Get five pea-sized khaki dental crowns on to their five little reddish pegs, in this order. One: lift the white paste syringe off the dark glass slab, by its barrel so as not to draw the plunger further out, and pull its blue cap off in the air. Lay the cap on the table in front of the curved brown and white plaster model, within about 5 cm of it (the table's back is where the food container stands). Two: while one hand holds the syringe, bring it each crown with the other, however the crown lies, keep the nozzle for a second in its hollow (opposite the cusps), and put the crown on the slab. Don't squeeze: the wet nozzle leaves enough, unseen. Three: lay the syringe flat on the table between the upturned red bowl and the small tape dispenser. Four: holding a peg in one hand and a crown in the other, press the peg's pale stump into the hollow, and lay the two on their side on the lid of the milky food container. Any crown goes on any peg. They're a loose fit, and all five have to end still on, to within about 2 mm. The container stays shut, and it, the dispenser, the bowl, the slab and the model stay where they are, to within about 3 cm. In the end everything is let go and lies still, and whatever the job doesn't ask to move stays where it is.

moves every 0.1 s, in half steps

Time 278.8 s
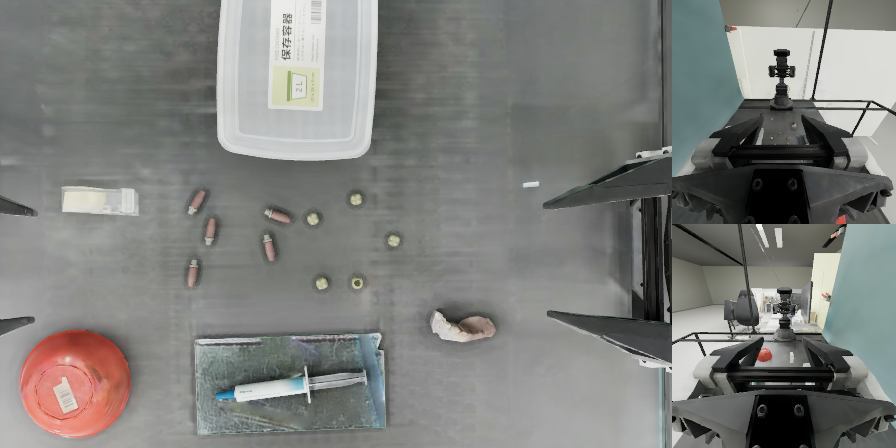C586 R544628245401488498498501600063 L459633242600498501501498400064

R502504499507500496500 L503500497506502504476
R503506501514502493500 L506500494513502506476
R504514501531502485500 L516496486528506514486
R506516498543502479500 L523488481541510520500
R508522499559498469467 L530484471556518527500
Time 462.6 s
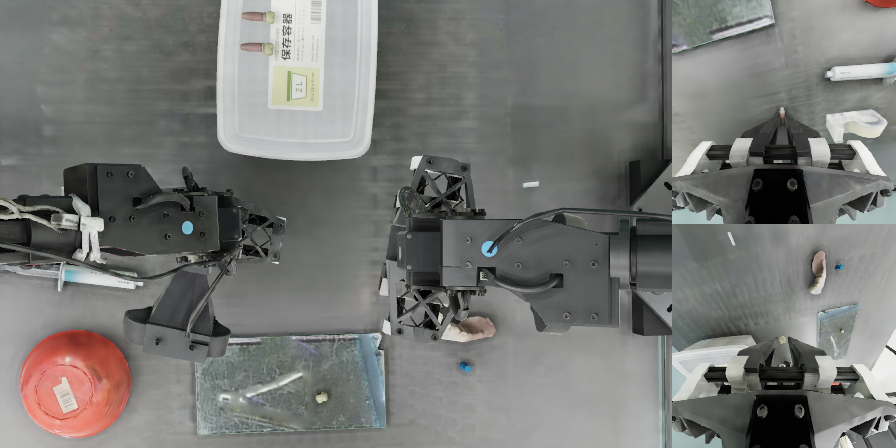C586 R530687245498600499483498402013 L479715250500600499402500518007

L499500498500500500493
L499476498
L499450498
L507408496501490489493
L519372493500482477493
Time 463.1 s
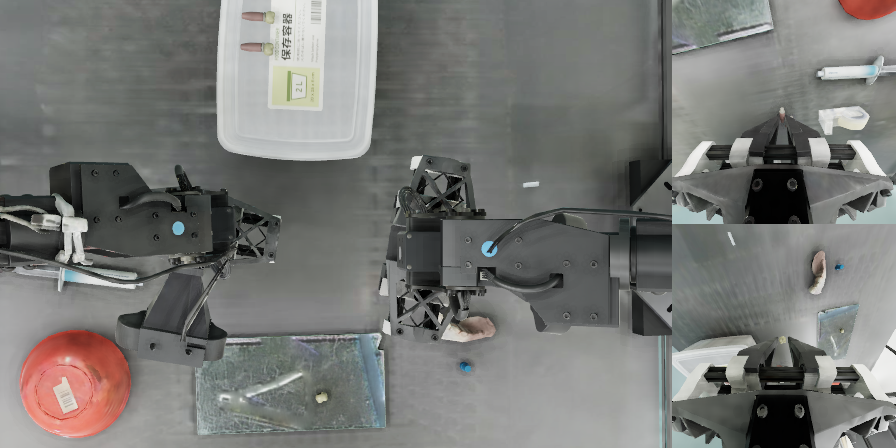C586 R530687245498600499483498402013 L478707250501600499401501514007

L530368490498464456493
L533378485496450444493
R477484493500496500490 L537422479482436430493
R453466487 L540454474475428420493
R411454474499492503490 L543476472457424411493
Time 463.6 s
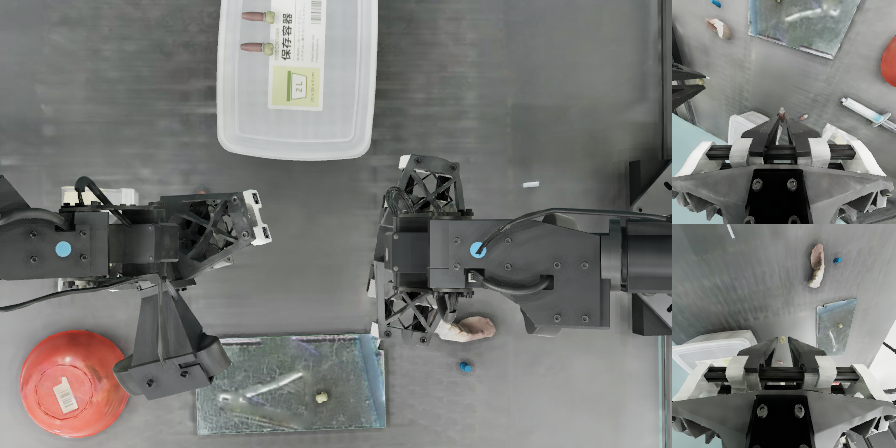C586 R525683245498600499483498401013 L486691246546589500417543465007

R381450463499490503490 L547480469445428407493
R373468457499488503490 L545480476435436408493
R417486469499492503490 L531482485451460438493
R421496472499492503490 L530484477446470436493
R437500477501494502490 L531494474434472432493
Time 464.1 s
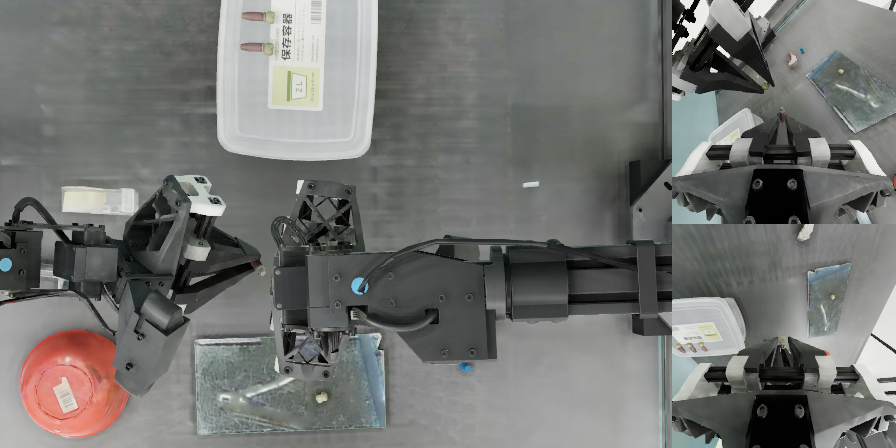C586 R506679239497600498488498401013 L494688241584554498466551421007

R453506480 L535492473418470422493
R476508485 L527494480420480428493
R486510490 L519498481432490437493
R491506492 L506506487453496457493
R494500494 L501506489471500470493
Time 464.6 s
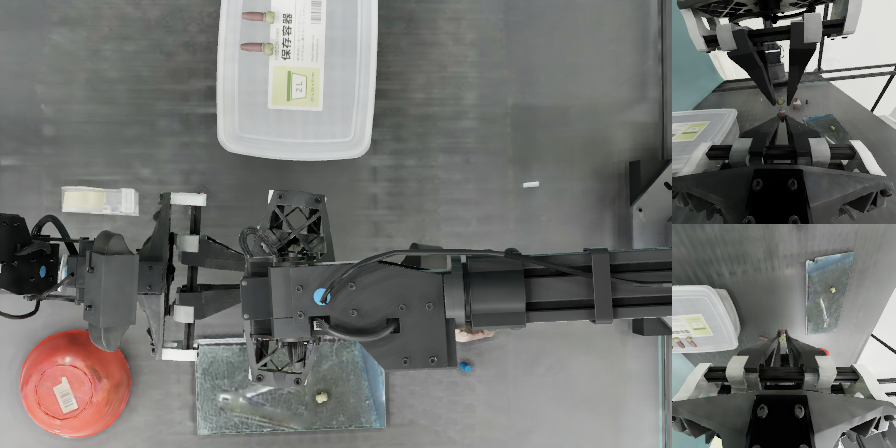C586 R501681238497600498489498401013 L500688236600505496496506400007

R494498496 L501504496486500484493
R496498493 L503498497495500491493
R494498494 L506496498
R496500493 L505498496
R496496493 L506494498
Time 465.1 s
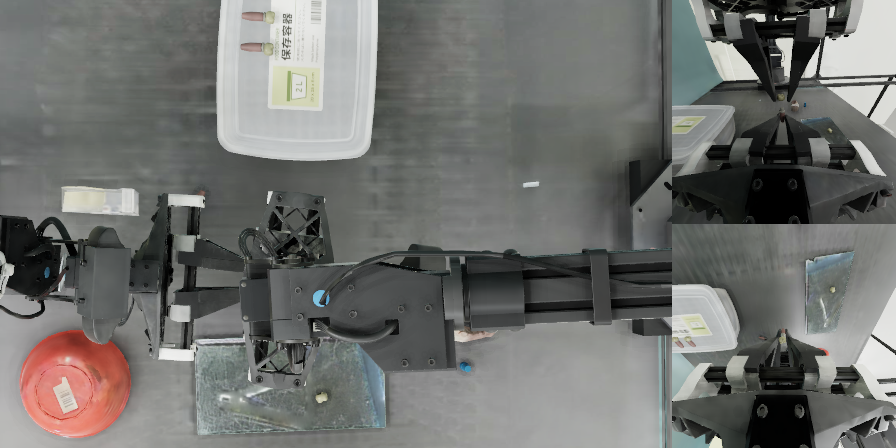C586 R500681237497600498489498401013 L499688236600501497497502400007

R498496494 L503494497
L504498499
hold
hold
hold
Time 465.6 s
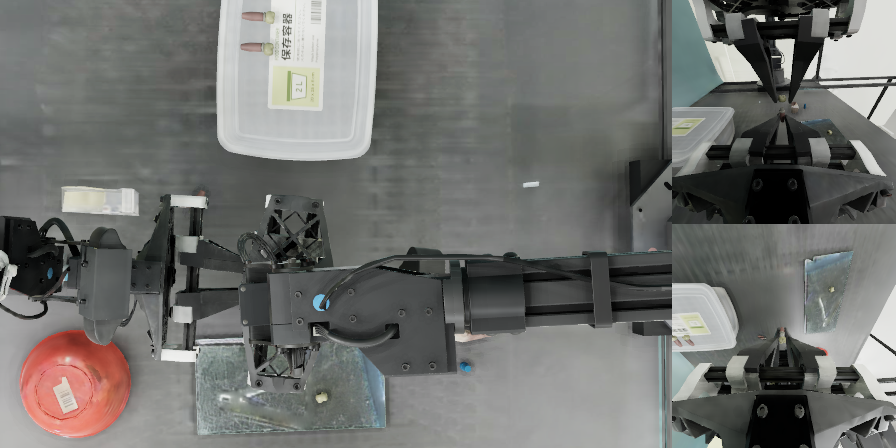C586 R500681237497600498490498401013 L500688236600499496496502400007

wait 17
R499502503
R499502504
R501508502
R499510503501500497490
R501516504
R503520503501500496490
R501518502
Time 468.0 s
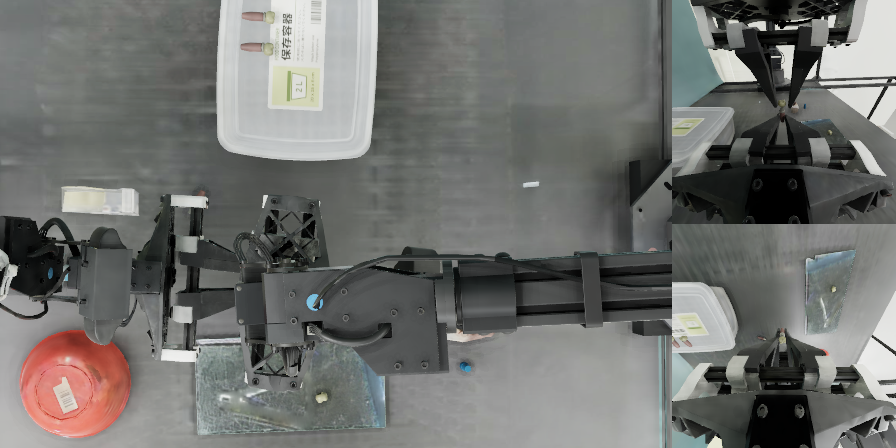C586 R500682237497600499490498401013 L500688236600499496496502400007

R501520504501500496490
R503518501
R504516501
R503512503
R505510502
R505512502 L499494498
R505512502
R505512502 L499494498
R504512501 L500496500
R503510501 L500496500
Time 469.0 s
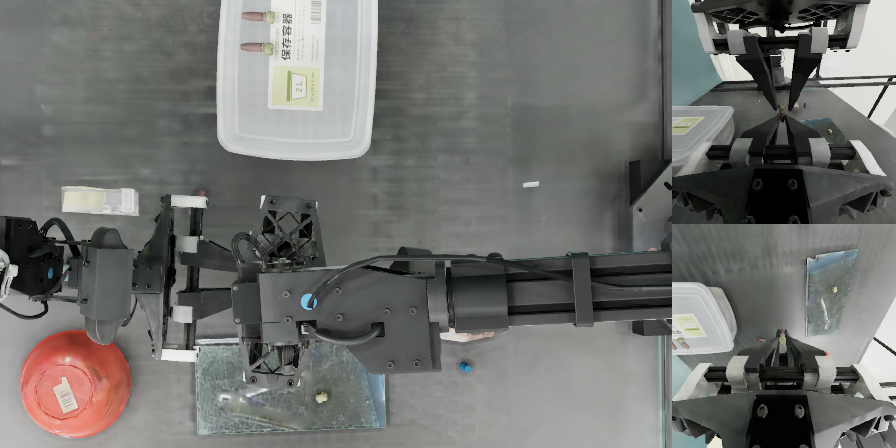C586 R499684237498600499490498401013 L500689236600500496496502400007

R505510502 L500494500
R503504501
R504500501
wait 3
R501500502499500498514
R502500499499500498512
R503500501499500498509
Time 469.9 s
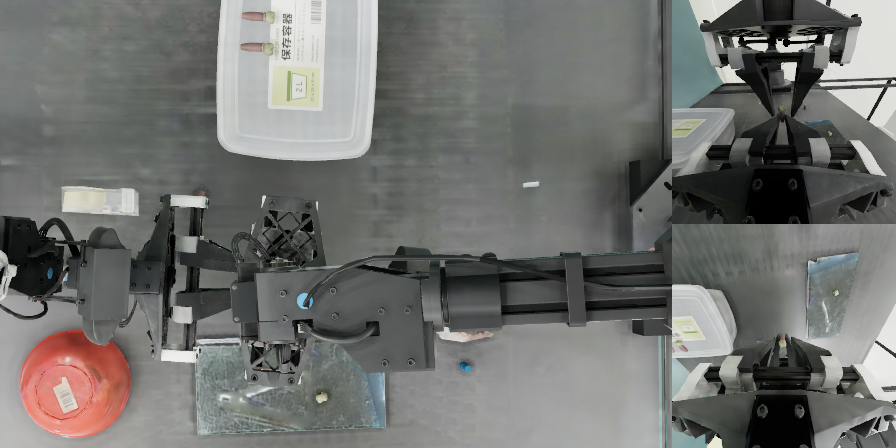C586 R500686237500600499490499400023 L500687236600498496497502400007

R498494501 L498508501
R497496499 L498508501
R496494499 L500506500
R492478501499500504500 L500506500
R487460498499500509500 L499506498
R489456498499504509500 L500504500
R492456494500506506500 L498506501
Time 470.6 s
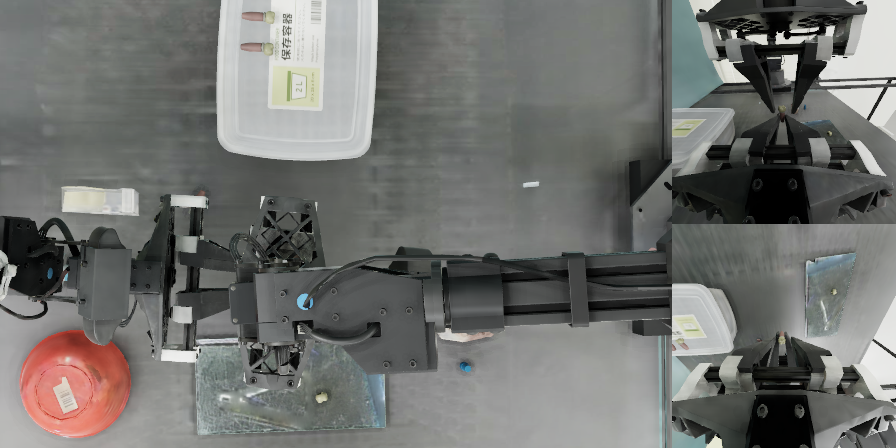C586 R500684237500600498490498401023 L500687236600499496497502400007

R500462477500526506500 L498492511503498509493
R508468457500542506500 L497482522506494517493
R520476430500560506500 L493472547512490534493
R531482411499570504500 L490472569516484547493
R538496402499580503500 L486484594518480566493
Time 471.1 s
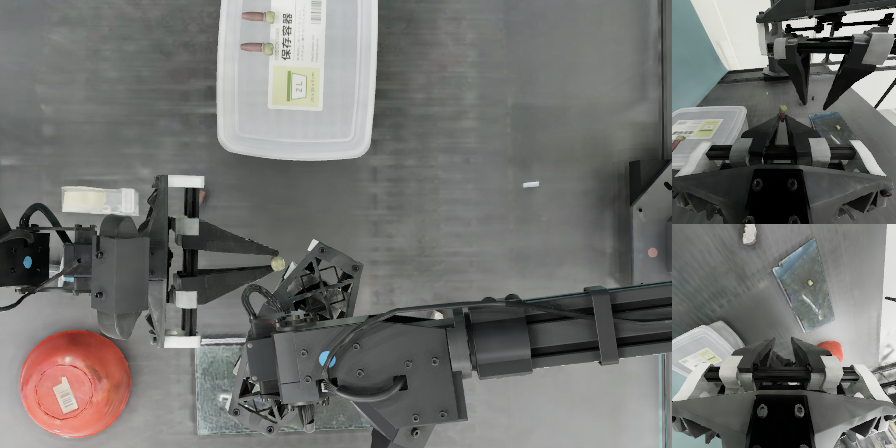C586 R503681226499600499447499415023 L499685243597523503501509400007

R538510402499584503500 L483494605516480577493
R537540405499582503500 L488496608511484581493
R523530439499548504500 L494492580504490556493
R522546442499546503500 L491490585502490561493
R520568449501546502500 L491490596499494570493
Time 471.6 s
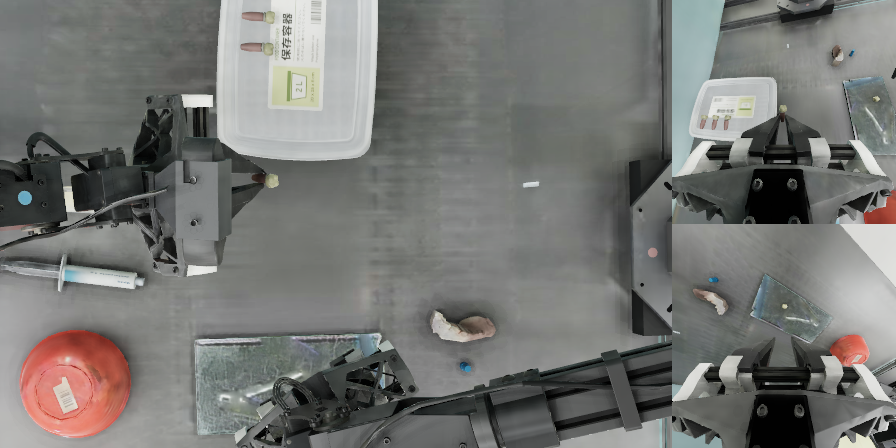C586 R509689210498600499411498454023 L495687262571570513502517401007

R522590446500546500500 L490488607489494580493
R517574458500524500500 L490490607480494572493
R511550477500510500500 L488496595478498567493
R504524492 L492502570481500549493
R501512497 L493506553483502536493
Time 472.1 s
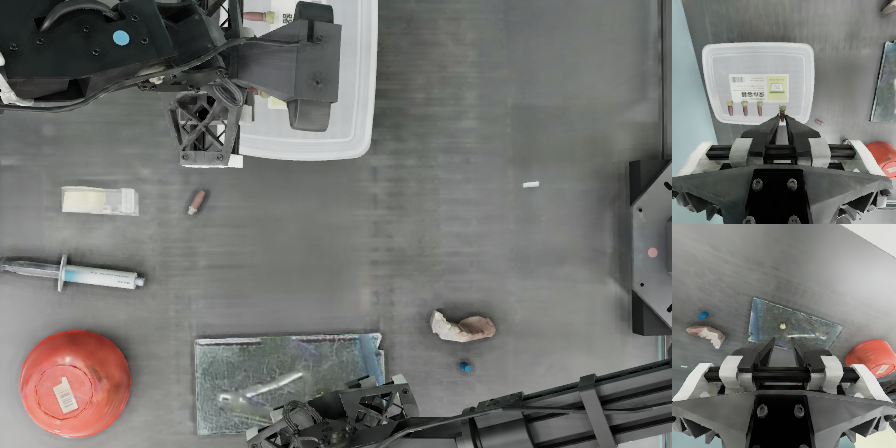C586 R511701205498600500405498468023 L491687281527596503497504400007

R502506495 L498510530489502518493
R502504495 L501508516496500508493
R501504496 L503502509
R503506497 L506496506
R501502496 L506494506
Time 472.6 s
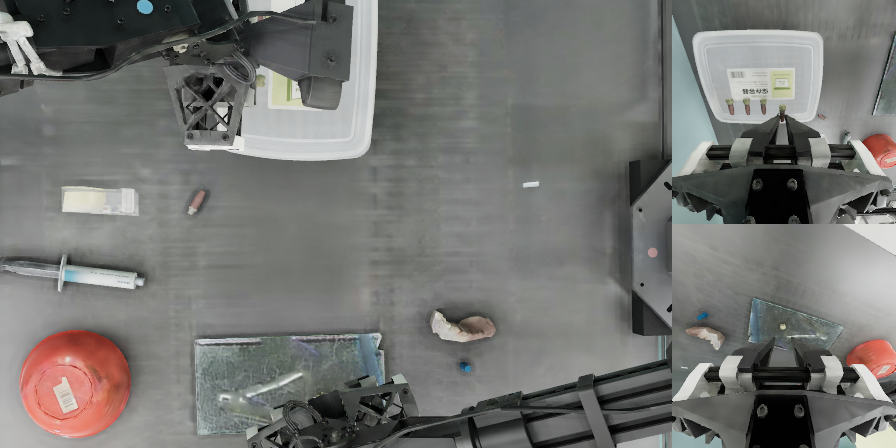C586 R511701205498600500405498468023 L490689284521598500497501400007

R501502496 L508494506
L508494506
L508494504
L504496505
L503496503
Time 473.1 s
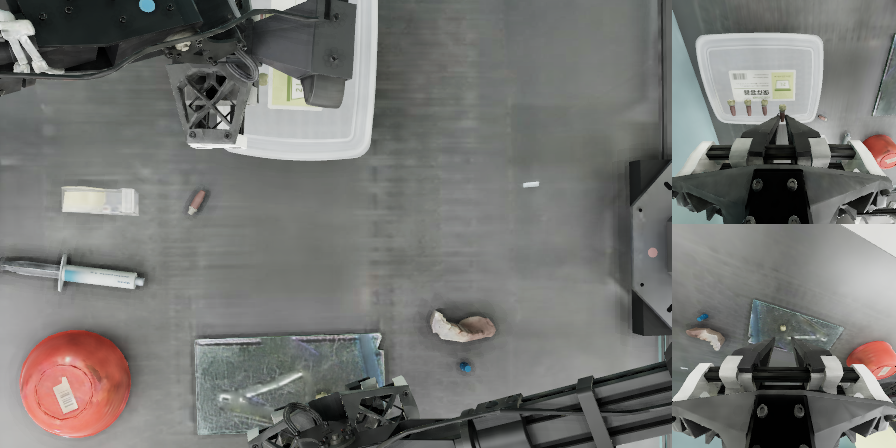C586 R511702204498600500405498468023 L491689284522598500496501400007

hold
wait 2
R500510500 L501502502
R498522501500498500500 L501506502499500503493
R502542499 L503510501500500506493
R502554499500496500500 L503516501499500511493
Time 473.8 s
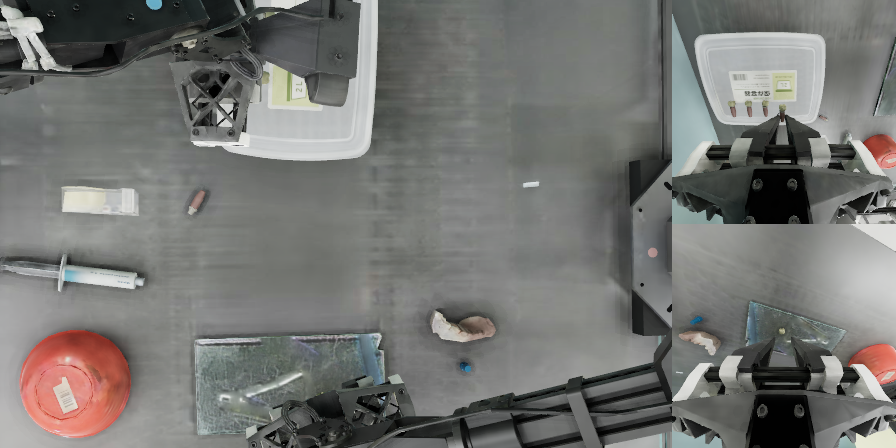C586 R511706204498600500405498468023 L491690285519598500496501400007

R502550499 L503520501500500513493
R503542503 L503520497500498513493
R504524501 L505516496501498508493
R503512501 L504512492500500506493
R503504501 L504506492
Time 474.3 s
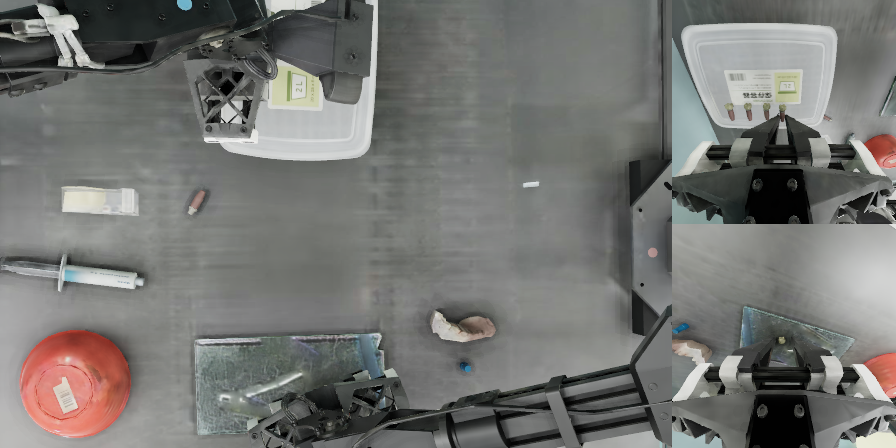C586 R511713204498600500405498468023 L491694286512599500497501400007

L502502493
L502502493
L502500493
L504500492
L502500493
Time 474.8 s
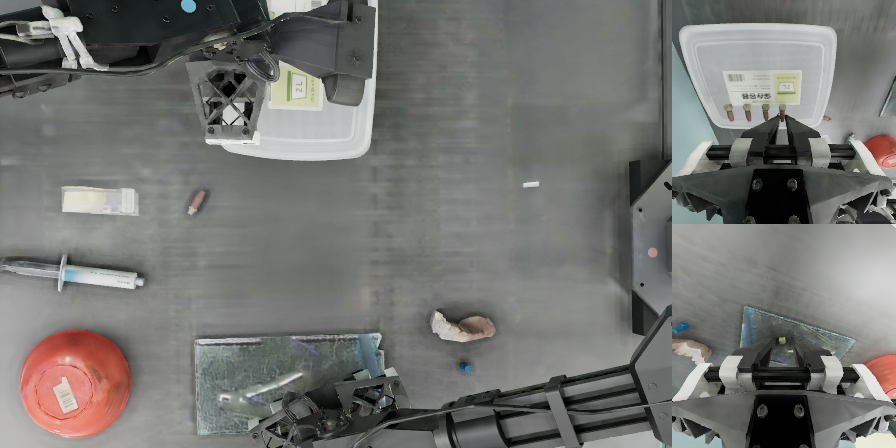C586 R511713204498600500406498467023 L491694285512599500497501400007

L501500496
hold
hold
hold
R502500499499500498477 L497500499500500500514
R498498501500500500477 L498500501500500500512
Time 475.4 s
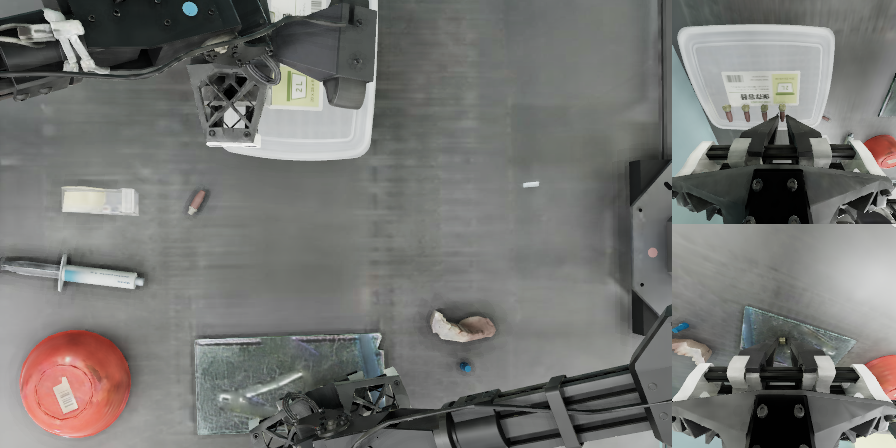C586 R511713204498600500406498467011 L492694285512599500497501400009

R500500500500500500489 L500500500500500500508
R498498501500500500491
R497498499500500500491
R500500500500500500491
R497476499 L500484500502500499500
R498452501 L502466499501500497500
R498408507498512507491 L504456499
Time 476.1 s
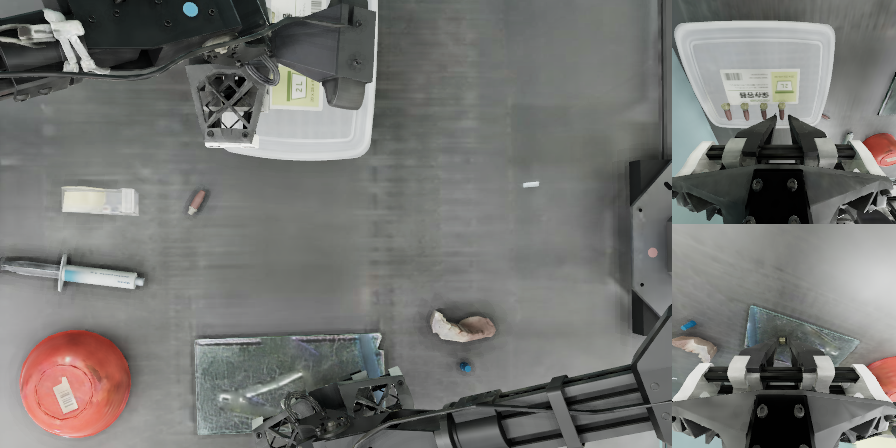C586 R513711205500600500406501467010 L491693284510599500497500400018

R496368514494524515491 L507446502502502495500
R503362533489548525491 L502456495504518494500
R512380553485566530491 L499466485505532496500
R521424573478584535491 L493474473508558497500
R527460584473596539491 L484482461509576501500
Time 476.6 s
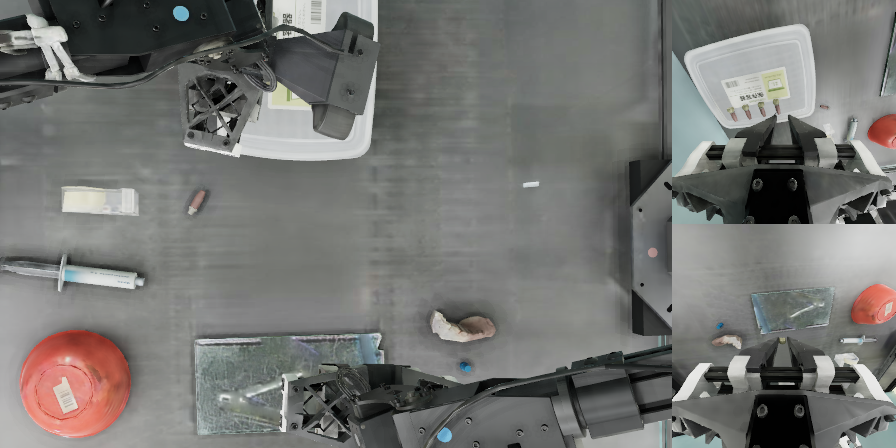C586 R515688214481598494403482514010 L490688282511599500472503404018

R529482590465604540491 L477488451510594503508
R531490591459608541491 L470490445508606506508
R532492593454608543491 L467490441508614506500
R532492593452606544491 L466494438508620506500
R529494583450594540491 L466494438506620506500
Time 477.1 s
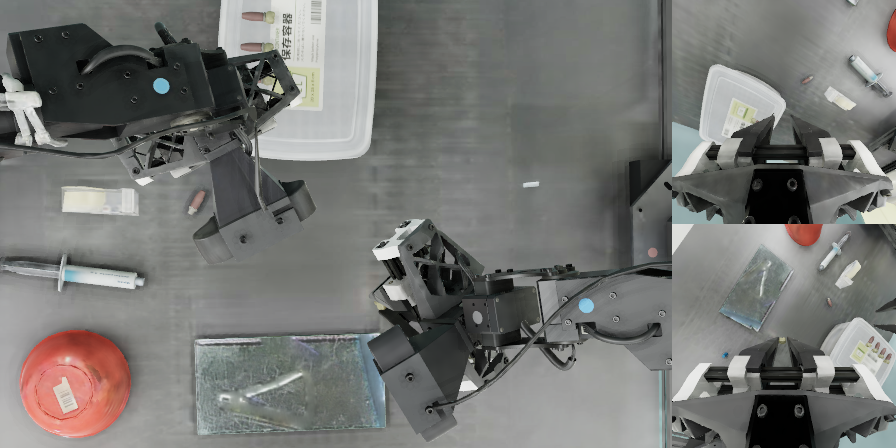C586 R521686232450586494449476583010 L484687271507600499412505453025

R529496577452584538491 L468496439506618506500
R522498564460566531491 L468520445504608507500
R518498551467552526491 L470542449502598506500
R509498533481532517491 L474568460502580506500
R504498518489518510491 L478580467501564504500
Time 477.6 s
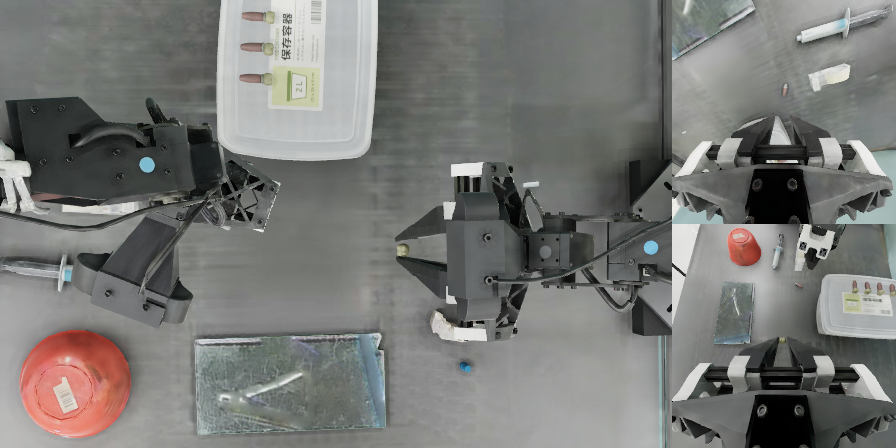C586 R527685246430572500498499600010 L478694260502600498408503538025

R501500508498508505491 L483572481499538504500
R499500504 L487562487500518506500
R499502504 L488540496500506506500
R499502504 L489524498498504505500
L489516499
